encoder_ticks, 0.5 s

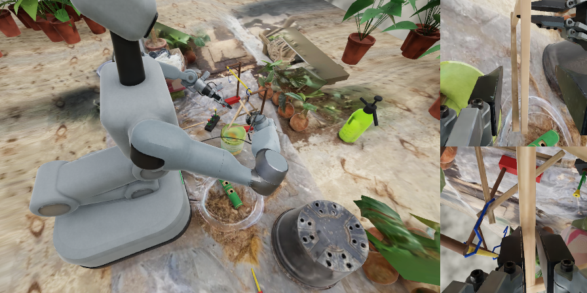R joints 5 67 -69 76 -146 -3 19, 528 176 323, 18 84 -51, -90 -7 -43, 11. L joints 94 -24 -32 -107 -93 21 18, 431 242 351, 62 -65 -43, -24 -69 69, 41. Camera 61 -565 1149, 21 56 -80, 94 -35 0
2105,2805,1265,2914,391,2016,2264,11,3113,1774,1681,829,993,2292,2253,41

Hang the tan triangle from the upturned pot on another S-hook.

2105,2807,1266,2914,391,2016,2264,0,3003,1744,1767,826,991,2320,2167,29
